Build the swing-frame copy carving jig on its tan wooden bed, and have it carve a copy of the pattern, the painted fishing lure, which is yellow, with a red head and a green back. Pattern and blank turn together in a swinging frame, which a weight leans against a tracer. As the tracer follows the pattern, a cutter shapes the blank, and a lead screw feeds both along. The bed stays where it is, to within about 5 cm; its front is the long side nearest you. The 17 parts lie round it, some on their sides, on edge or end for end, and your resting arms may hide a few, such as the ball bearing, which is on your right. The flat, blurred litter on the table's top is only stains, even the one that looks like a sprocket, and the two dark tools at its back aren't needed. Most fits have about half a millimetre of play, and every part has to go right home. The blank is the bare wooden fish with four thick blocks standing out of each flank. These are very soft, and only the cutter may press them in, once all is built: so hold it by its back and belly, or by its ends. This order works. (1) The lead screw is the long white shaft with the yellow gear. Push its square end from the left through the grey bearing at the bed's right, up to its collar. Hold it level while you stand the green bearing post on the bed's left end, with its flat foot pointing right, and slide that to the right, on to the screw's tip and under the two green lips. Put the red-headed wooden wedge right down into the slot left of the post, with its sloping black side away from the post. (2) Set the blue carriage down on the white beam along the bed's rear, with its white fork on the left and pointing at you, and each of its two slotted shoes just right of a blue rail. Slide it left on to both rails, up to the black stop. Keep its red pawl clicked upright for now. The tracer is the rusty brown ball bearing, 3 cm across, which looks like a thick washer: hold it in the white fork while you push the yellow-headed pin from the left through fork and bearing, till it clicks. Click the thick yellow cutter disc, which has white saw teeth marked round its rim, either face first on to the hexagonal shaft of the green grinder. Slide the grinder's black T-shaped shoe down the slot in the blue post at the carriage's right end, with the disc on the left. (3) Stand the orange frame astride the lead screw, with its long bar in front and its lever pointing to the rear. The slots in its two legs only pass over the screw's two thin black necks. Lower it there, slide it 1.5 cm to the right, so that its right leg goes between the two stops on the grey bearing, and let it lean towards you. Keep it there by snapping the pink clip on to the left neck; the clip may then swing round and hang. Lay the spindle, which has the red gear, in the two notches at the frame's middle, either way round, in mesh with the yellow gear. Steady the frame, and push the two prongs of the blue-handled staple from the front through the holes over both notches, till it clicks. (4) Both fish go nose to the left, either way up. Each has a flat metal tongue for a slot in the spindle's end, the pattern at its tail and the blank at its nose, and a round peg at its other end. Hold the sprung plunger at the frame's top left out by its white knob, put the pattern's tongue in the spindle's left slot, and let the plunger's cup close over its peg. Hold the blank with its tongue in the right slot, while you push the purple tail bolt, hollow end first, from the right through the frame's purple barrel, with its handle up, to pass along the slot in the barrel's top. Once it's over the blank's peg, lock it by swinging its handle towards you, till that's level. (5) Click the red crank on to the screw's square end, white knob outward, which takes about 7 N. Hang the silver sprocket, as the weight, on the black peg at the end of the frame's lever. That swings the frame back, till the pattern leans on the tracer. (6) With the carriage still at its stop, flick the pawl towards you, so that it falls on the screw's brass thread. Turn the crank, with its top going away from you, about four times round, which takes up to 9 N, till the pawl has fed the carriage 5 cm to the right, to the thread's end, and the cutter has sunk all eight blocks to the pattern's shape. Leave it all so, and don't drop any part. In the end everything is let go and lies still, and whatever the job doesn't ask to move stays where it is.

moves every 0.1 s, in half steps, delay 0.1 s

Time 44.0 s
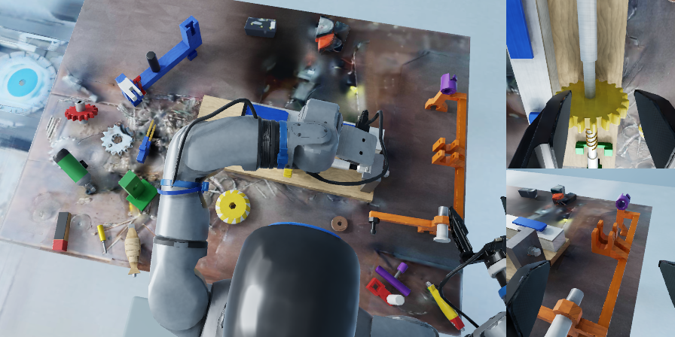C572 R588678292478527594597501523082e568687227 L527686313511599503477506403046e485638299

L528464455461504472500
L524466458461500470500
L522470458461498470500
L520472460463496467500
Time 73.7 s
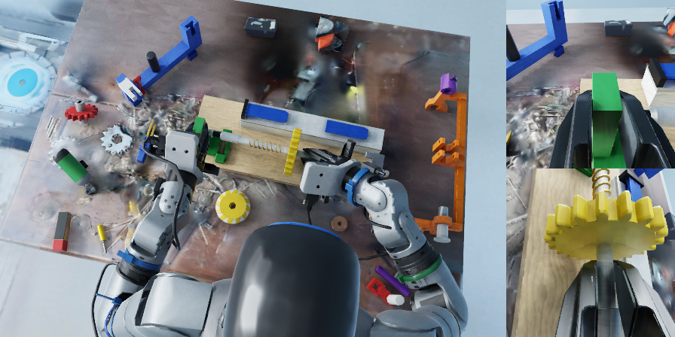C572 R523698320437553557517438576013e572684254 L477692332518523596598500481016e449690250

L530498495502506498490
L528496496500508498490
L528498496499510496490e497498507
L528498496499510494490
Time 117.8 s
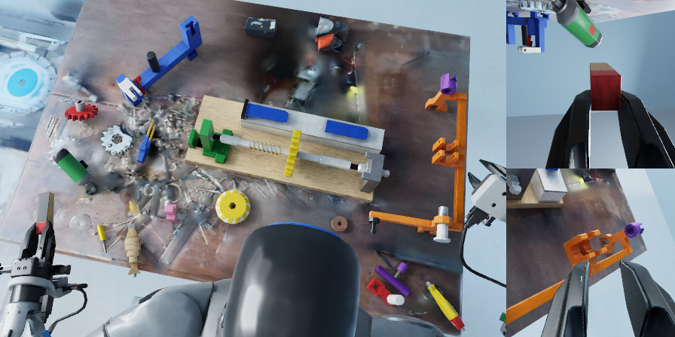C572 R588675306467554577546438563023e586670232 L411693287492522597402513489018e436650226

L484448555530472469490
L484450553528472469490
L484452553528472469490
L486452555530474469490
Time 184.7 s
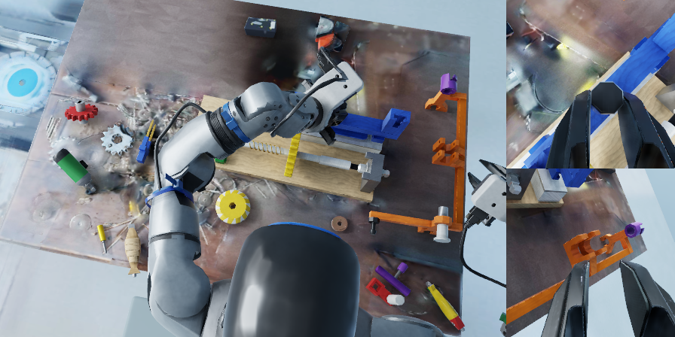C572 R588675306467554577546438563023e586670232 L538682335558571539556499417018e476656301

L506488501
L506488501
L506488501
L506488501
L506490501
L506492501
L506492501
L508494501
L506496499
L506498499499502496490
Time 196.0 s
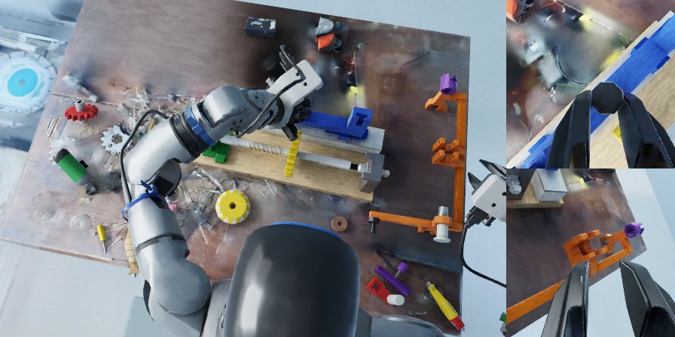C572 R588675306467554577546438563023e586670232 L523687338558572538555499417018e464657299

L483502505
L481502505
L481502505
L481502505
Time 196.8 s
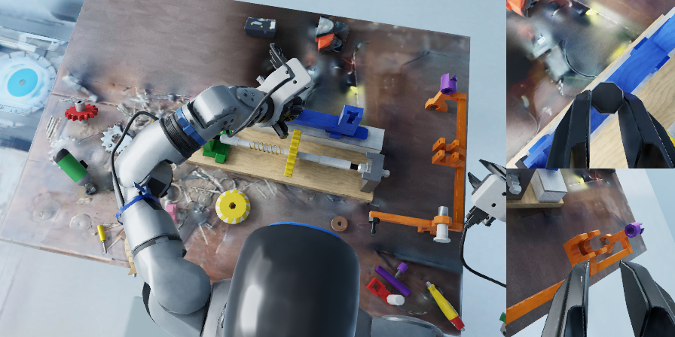C572 R588675306467554577546438563023e586670232 L520687339558572538555499417018e461656298

L481502507
L484502504
L488502504
L490502503
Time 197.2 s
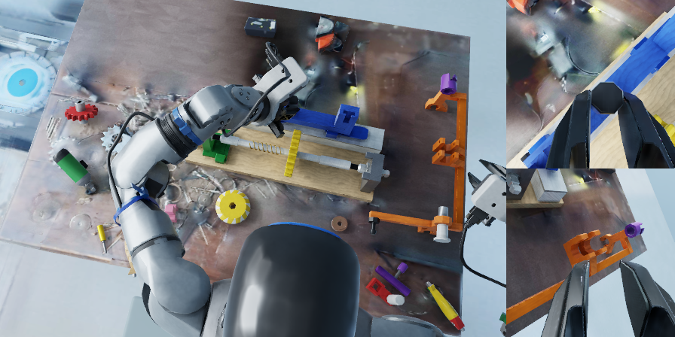C572 R588675306467554577546438563023e586670232 L518687339558572538555499417018e460656297

L492502503
L492502503
L492502503
L492502503
L492502503
L492502503
L494502503
L494502503
L494502503
L494502503
L494502503
L494502503
L494502501
L494502501
L496502501
L496502501
L496502501
L496502501
L496502501
L496502501
L496502501
L496502503
L496502503
L498502500500500502514
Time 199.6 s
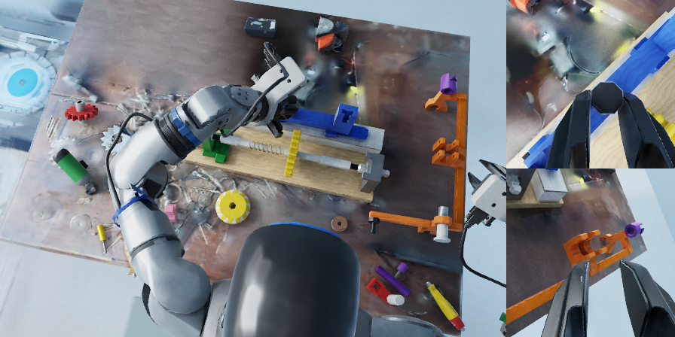C572 R588675306467554577546438563023e586670232 L518687339559572538555499417018e459656297

L500502500500500502512
L500500500500502500509
L504498499
L506498499
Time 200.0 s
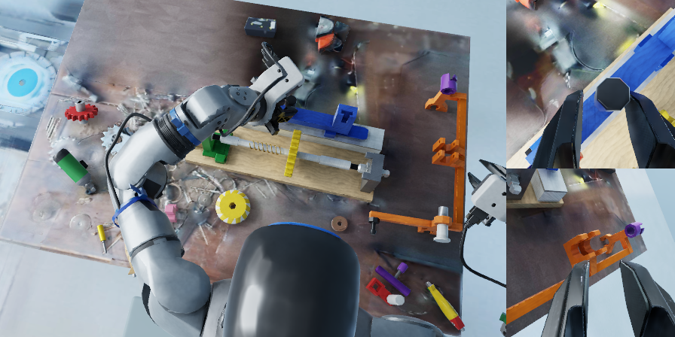C572 R588675306467554577546438563023e586670232 L517688339557572538556499417029e459656297

L506498499
L506498499
L506498499
L506498499
L506498499
L506498499
L506498499
L506498499
L504498499
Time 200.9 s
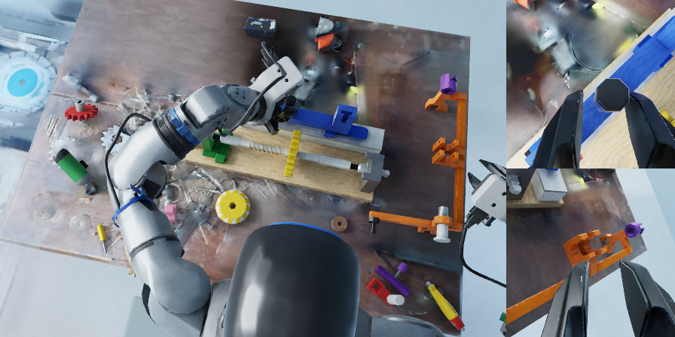C572 R588675306467554577546438563023e586670232 L517688339558572538556498417029e459656297

L504496499
L504496499
L504496499
L504496499
L504496499
L504496499
L504496499
L504496499
L504498499
L504498499
L504498499
L504498499
L504498499
L502496500
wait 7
R490488485498490488520 L493472493
R481476470496478476520 L484444488
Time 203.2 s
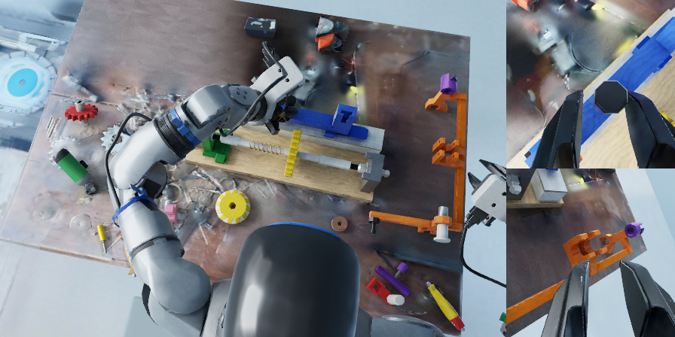C572 R588675306467554577546438563027e586670232 L517687340558572538556499417029e459656297

R471474466495472470511 L472428500508494499513
R465478473496470472500 L466430515516490498513
R471490482497478480500 L470450519516490498508
R469496484497478478500e508468487 L468458531522490497500
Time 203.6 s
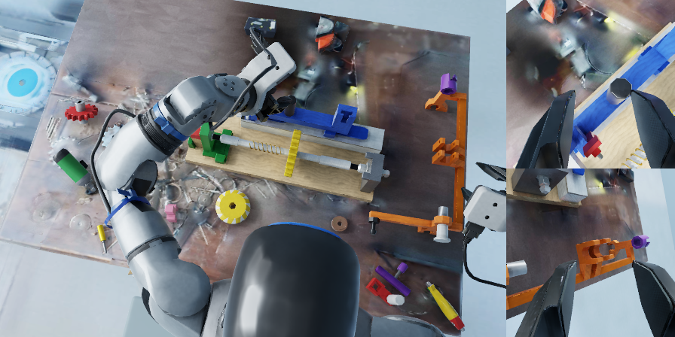C572 R584672302465562570526434571042e588666230 L512676341556569545559505419041e456651296

R465502485496476476500e508466485 L462462544528488498500
R466500489497476480500 L463466546528488500500
R460504490499474482500 L459472549531488501500
R459508486497474478500 L453472552535488503500
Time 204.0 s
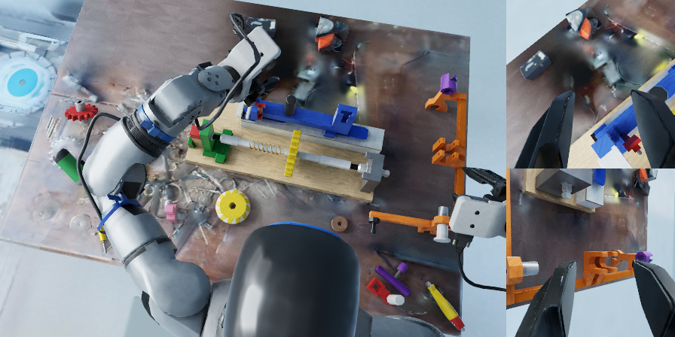C572 R579671299465568564507434574042e589661229 L506669348553561558564516425041e453649294

R468508489497478480500 L462480542529490504500
R468514489496478476500e505472495 L462482540531494505500
R462518488496474474500e506470497 L456480543536494509500
R453522485497468470500 L446478545544494511500
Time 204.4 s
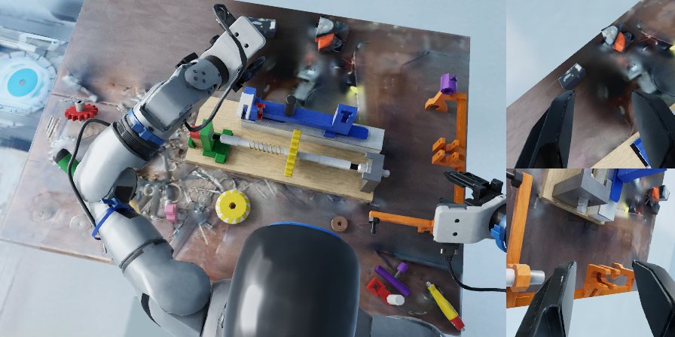C572 R573672297465573558488435575042e590659229 L499665355549550572568530433041e450650292

R451522485499466470500 L450476542547496515500
R453524485499466468500 L453478534545500517500
R455526485499466468500 L456478529545502519500
R457528484499466470500 L459484522544504522500e483522482
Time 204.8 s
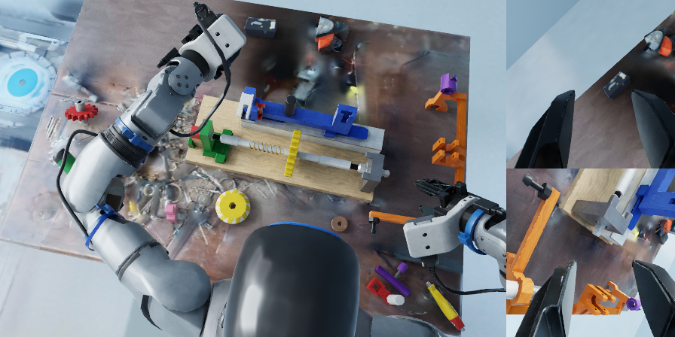C572 R564675295468580551461440570042e591655230 L490662362544533583565552445041e446652288

R459530484501466469500 L462488518542506524500e485522484
R461530484501466469500 L467484511542508526500
R461532484502466471500 L473478506543512528500
R463534483502466471500 L475490498537514531500
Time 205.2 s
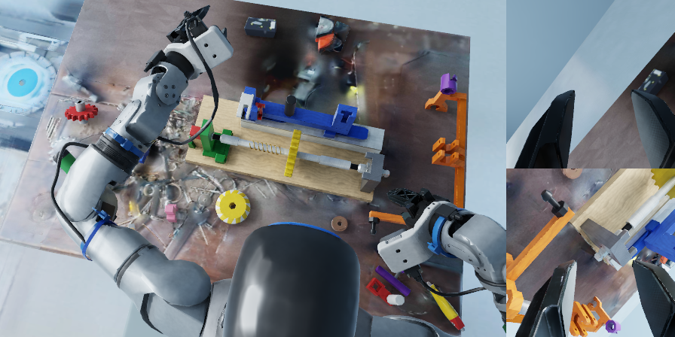C572 R556679292473585545437449558042e591651233 L484660365544519588554572457041e443655285

R465538483502468471500 L479500493533514533500
R469538482502468471500 L480508489528516536500
R471540482502468473500 L484512488526516537500
R483532484499480482500 L489512492516510526500
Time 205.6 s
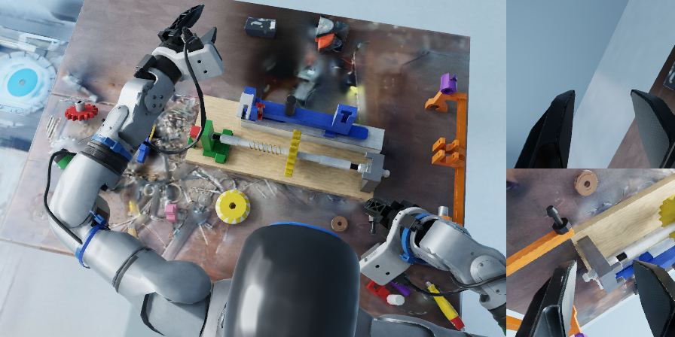C572 R549684290479588544418460540042e592646238 L482659363550510586535588469041e441655283

R486532486498482484500 L490516489512510524500
R488530488498484484500 L488516488510510523500
R484526490502482484500 L486518486510510525500
R494524489498488488500 L489514492504506516500
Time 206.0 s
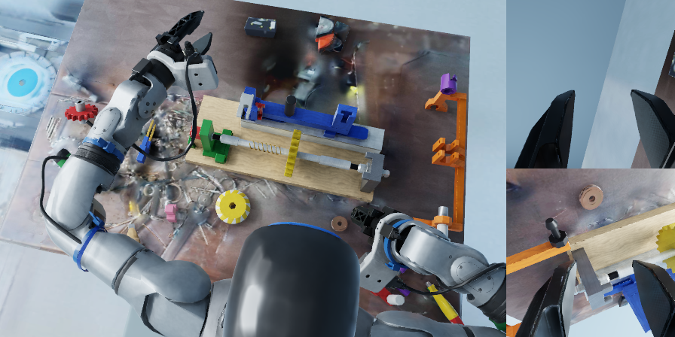C572 R546688289482589542409468528042e592648242 L481661361556510582519595475041e440654282

R497520492500490490500 L491514491502506514500
R497516496500490490500 L489514494502504512500
R493514497501488492500 L489516492502504514500
R493514495501488492500 L489516492500504514500
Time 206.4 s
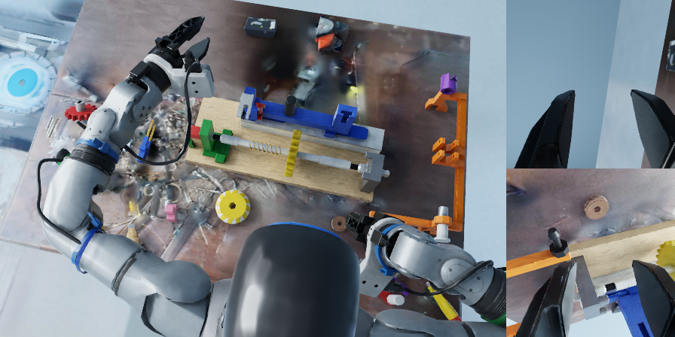C572 R544690287484589542406474521042e592652245 L480662360559513580510597477041e440654281

R495516495501490492500 L489514492500504514500
R493514495503490491500 L487514494500504512500
R493512497501492492500 L489512496502502510500
R498504500501494494500e497516509 L490508498
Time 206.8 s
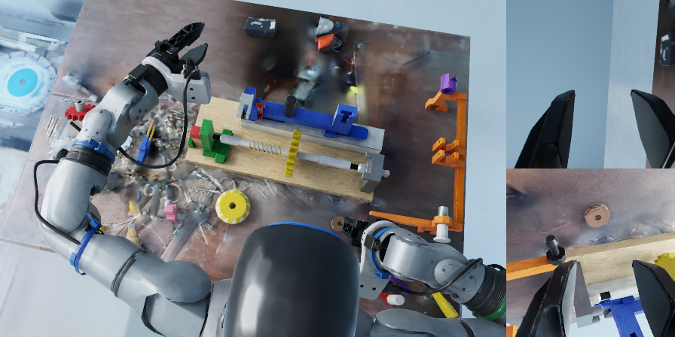C572 R543692286485590541404477515042e591656247 L480664358561516578501598478041e439653280

R505502503e501494504 L492506499
R502506498 L492504499
R498504498 L492506501
L490506502
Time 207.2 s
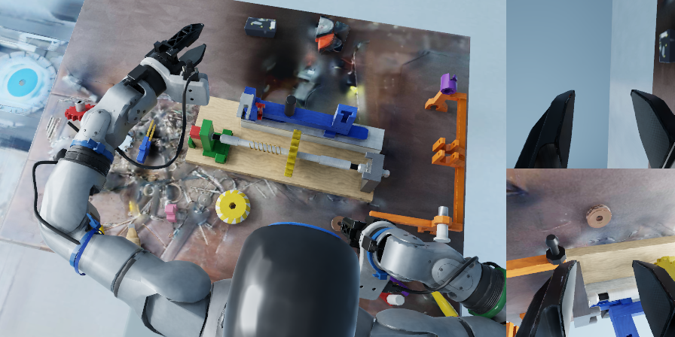C572 R543693286487590542403480513042e591657248 L479664358560517578499598479041e439653280

L492506501
L494506501
L494506501
L492506501
L492506501
L492506501
L494506501
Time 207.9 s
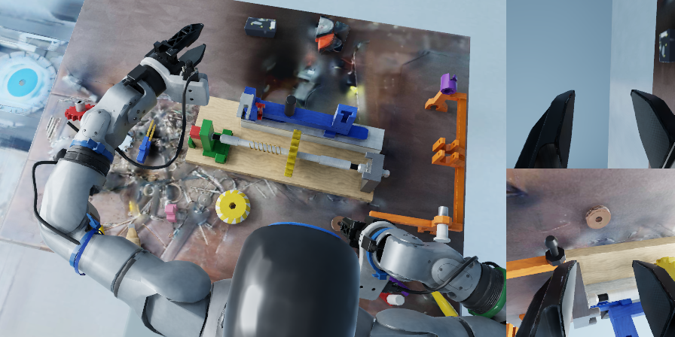C572 R543693286487590541403480513042e591658248 L479664358560517578499598479041e439653280

L494506501
L494506501
L494506501
L492506501
L494504501
L494504501
L494504501
L494504501
L494504501
L496504501
L496504501
L496502501
L496502501
R493512497503488491500 L492512489500508514500
R487524494507474483500 L486524478500514528500
R487536492511464476500 L481536467498520541500
R493538491510462472500 L478538463496522543500
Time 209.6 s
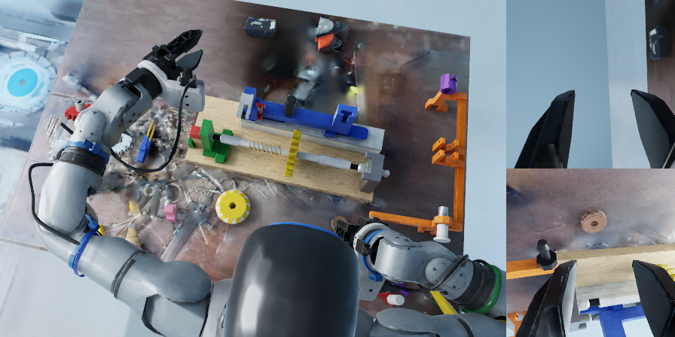C572 R541695286487589543401483504042e589661250 L478667356563523575489597480041e439652279

R499540494510462470500 L476540459492522542500
R499540494510462472500 L471542458490522542500
R503528495507474481500e499498506 L465544455486520543500
R503514495502488490500e503490504 L462546451484520541500
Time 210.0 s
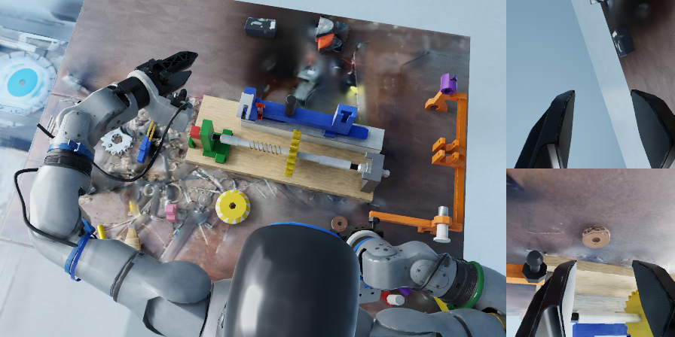C572 R540701285491588546402499482042e587666252 L474673349565541564463591480041e437650277

R503506495 L453548446480518541500
R497502494 L451548443478518540500
R499500496 L446546439475516538500
L446546437473516536500
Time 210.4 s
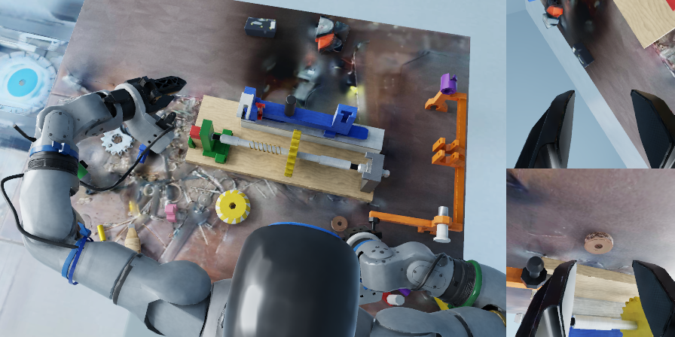C572 R540702285492588546402502479042e588665253 L467680340559562552440577478041e437647276

L460534453480510525500
L459532454479508523500
L451534447478508526500
L456530452479508521500
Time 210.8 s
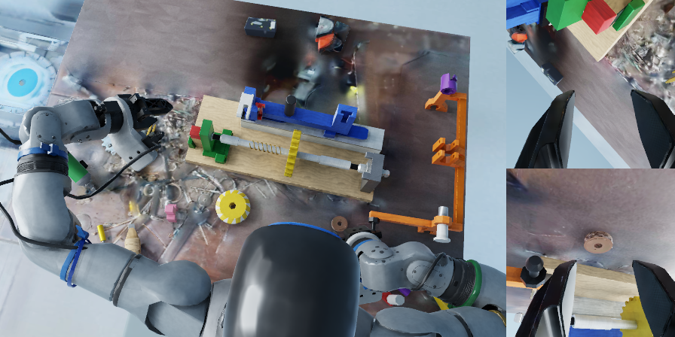C572 R540702285492588546402502479042e588665253 L460685331551576539426563475041e436646275

Re504488501 L456530448477506522500
Re504486501 L453532442475506522500
L455530444477506522500
L452530441475506522500
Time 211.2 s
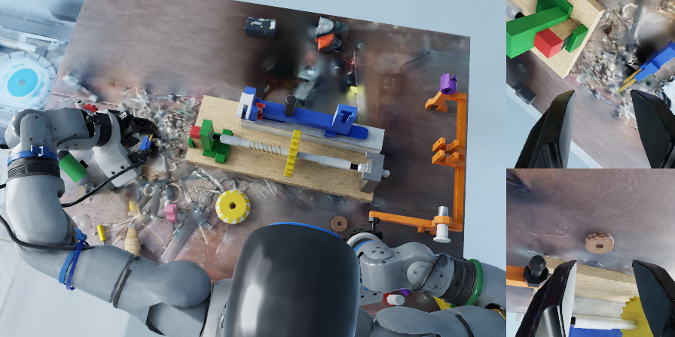C572 R540702285492589546402502479042e588663253 L453690323543586527418549472041e436645274

L450532435471506523500
L452530437473504520500
L451530433471502521500
L450530427469502521500
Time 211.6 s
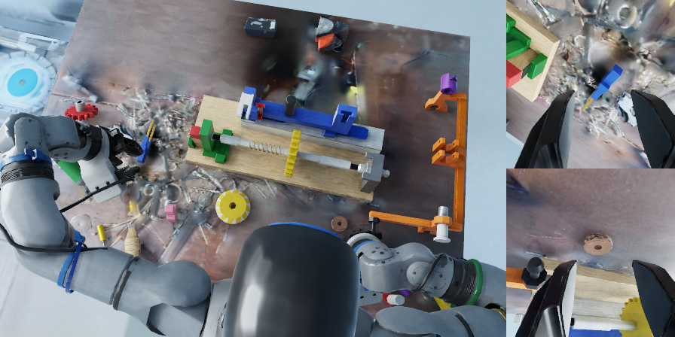C572 R540702285492589546402502479042e588663253 L446693314533593514411535470041e436644272

L457528432470504519500
L457528428469504519500
L459528427468502517500
L461526429470502517500
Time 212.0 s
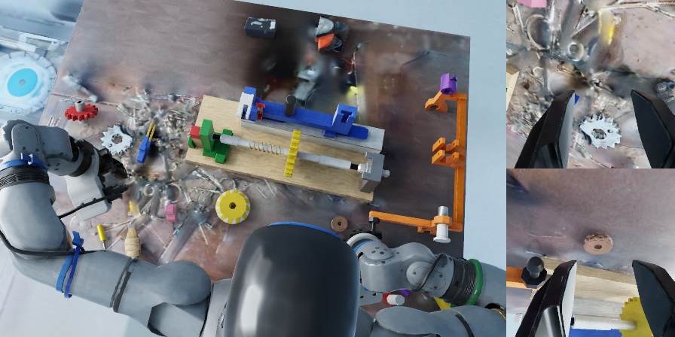C572 R540702285492588546402502479042e588663253 L439697304523597498408521468041e435643271

L472518450477500512500
L477516455479500509500
L479514459481498509500
L477516455479498509500
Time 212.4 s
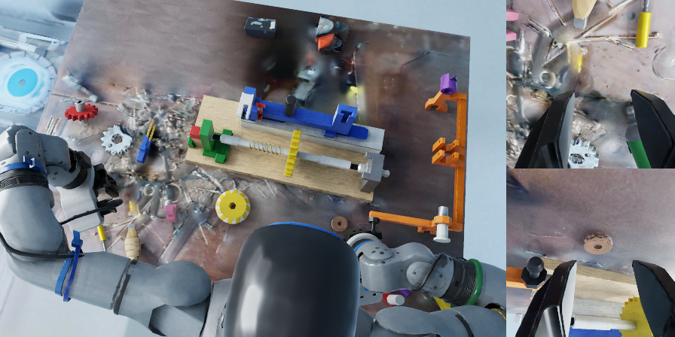C572 R540702285492588546402502479042e588663253 L435699296517598488406512468041e435642269

L480512461483498507500
Re502490502 L485510468485500506500
Re502488502 L485510470487500506500
L488510474486498504500
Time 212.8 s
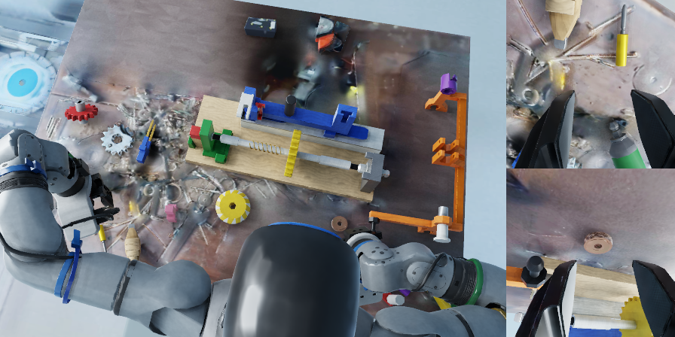C572 R540702285492588546402502479042e588663253 L433701292513597481406506467041e435642269

R498502498 L488508474488498504500
L486508476488498504500
L486508476488498504500
L488508477488498504500
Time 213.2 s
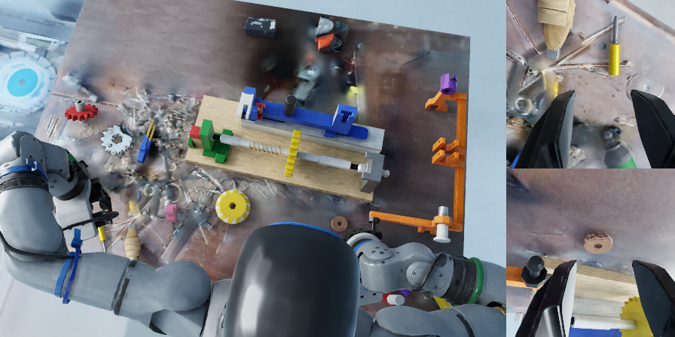C572 R540702285492588546402502479042e588662254 L432701290512597478406504467041e435642269

L491506481490498503500
L493506483492498503500
L494504485492498503500
L496504488494498501500
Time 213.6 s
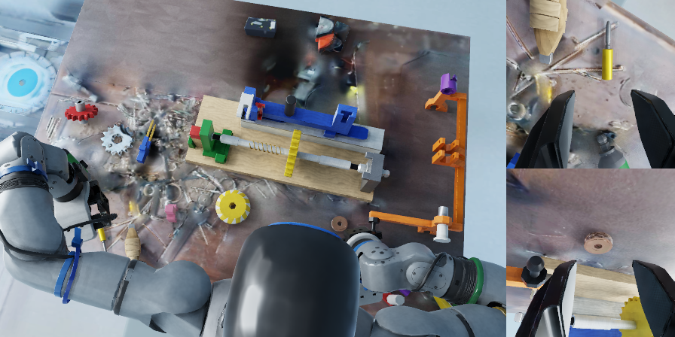C572 R540702285492588546402502479042e588662254 L431702289510597476406502467041e435642269

L497504490
L494504489
L492504489
L495504491
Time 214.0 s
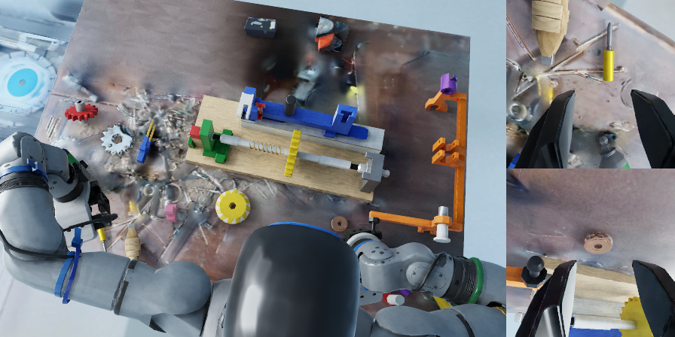C572 R540702285492588546402502479042e588662254 L432701289511597476406503467041e435642269

L494504489
L494504489
L494504489
L494504489
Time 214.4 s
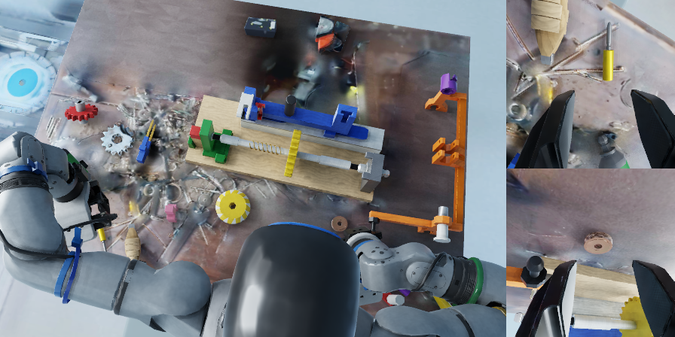C572 R540702285492588546402502479042e588662254 L431701289511597476406503467041e435642269

L492504489
L492504489
L495504491
L494504489
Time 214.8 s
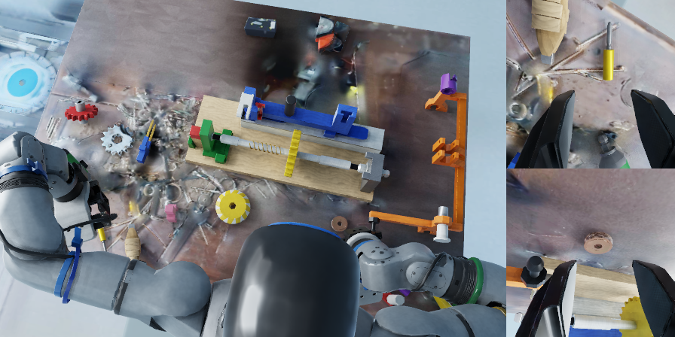C572 R540702285492588546402502479042e588662254 L431701289511597476406503467041e435641269

L494504489
L494504489
L494504489
L495504491
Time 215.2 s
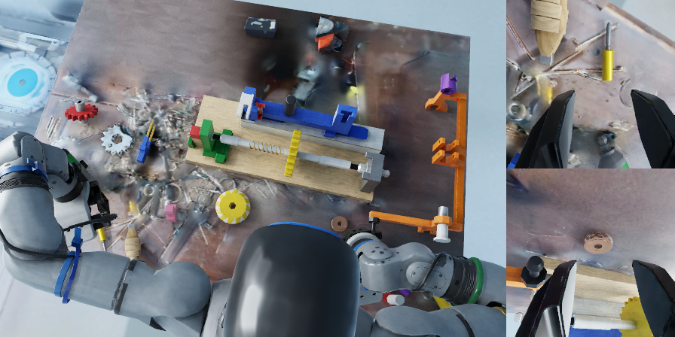C572 R540702285492588546402502479042e588662254 L431701289511597476406502467041e435641269

L495504491
L495504491
L495504491
L494504489
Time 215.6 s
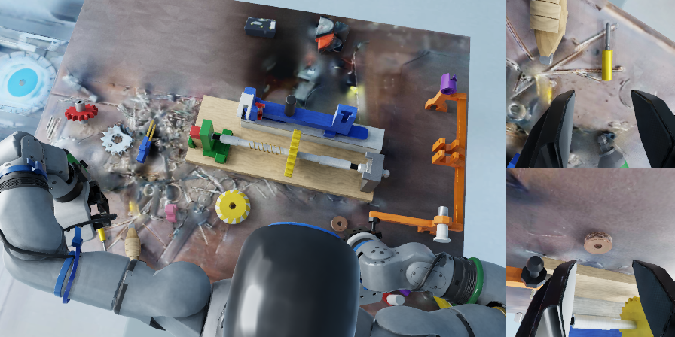C572 R540702285492588546402502479042e588662254 L431701289511597476406502467041e435641269

L494506489
L495504491
L495504491
L495504491
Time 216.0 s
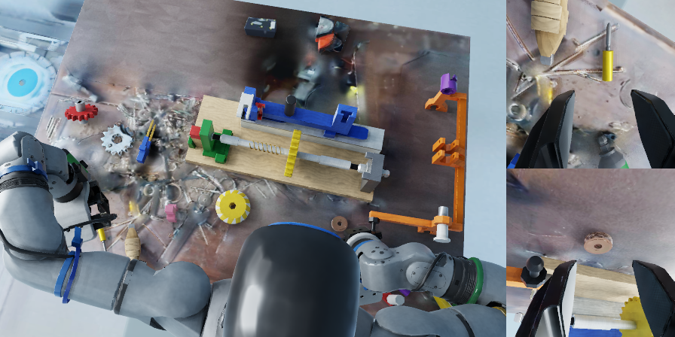C572 R540702285492588546402502479042e588662254 L431701289511596476406503467041e435641269

L494506489
L495504491
R501508506498498500500 L495504491
R500514512496498501500 L495504491
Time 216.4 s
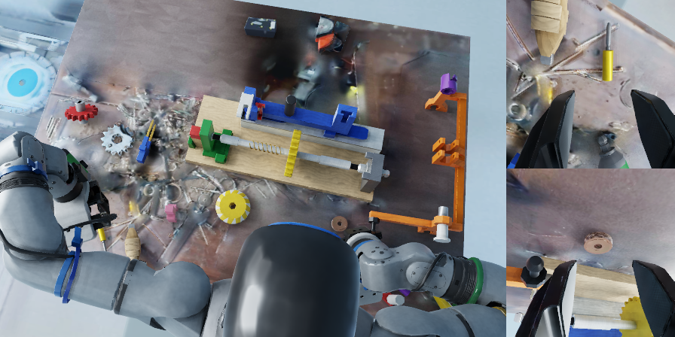C572 R540702285492588546402502479042e588662254 L431701289511596476406503467041e435641269

R500518514494498501500 L495504491
R500516512 L495504491
R502514510494500499500 L495504491
R502514512 L495504491
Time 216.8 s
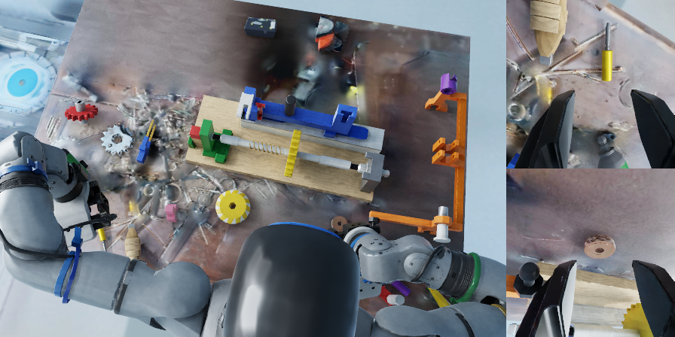C572 R540705287491590543402501479042e588662255 L431701289511596476406502467041e435641269

R502514512496500499500 L495504491
R501512506 L495504491
R501506504 L495504491
L495504491
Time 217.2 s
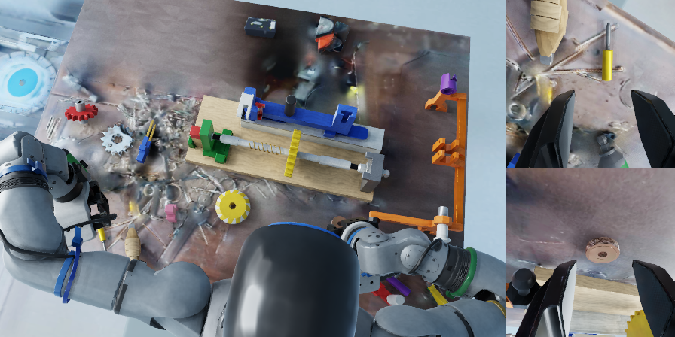C572 R540707289492591541402501479042e587663256 L431701289511596476406503467041e435641269

L495504491
L495506491
L495506491
L495504491
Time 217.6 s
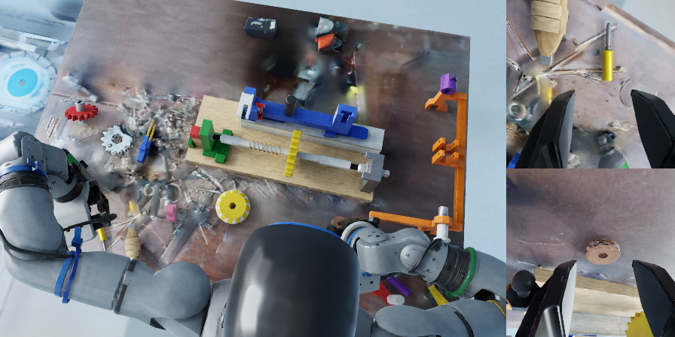C572 R540707289492591541402501479042e587663256 L431701289511596476406503467041e435641269

L495504491
L495504491
L495504491
L495504491
L495504491
L497504490
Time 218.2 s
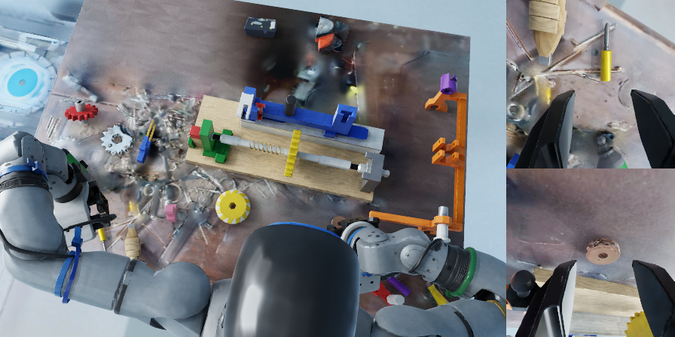C572 R540707289492591541402501478042e587663256 L431701288511596476406502467041e435641269

L497504490
L497504492
L497504492
L497504492
